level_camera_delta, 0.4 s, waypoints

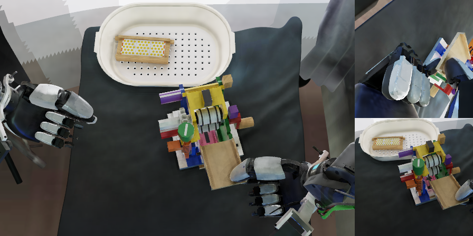R 92 733 173, -90 24 36, -22 -97 10, 5, tips 17 89 77, 17 59 80, 20 76 14, 36 76 4, 53 77 -6. L -168 654 263, 93 1 36, 2 100 -8, 19, tips 43 -93 60, 38 -47 63, 22 -65 6, 36 -66 -10, 51 -64 -22. Camera 843, -2 93 37, 100 2 0

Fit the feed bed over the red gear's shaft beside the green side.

R495499513501501497495 L502500501500501500499t500500500i500500500
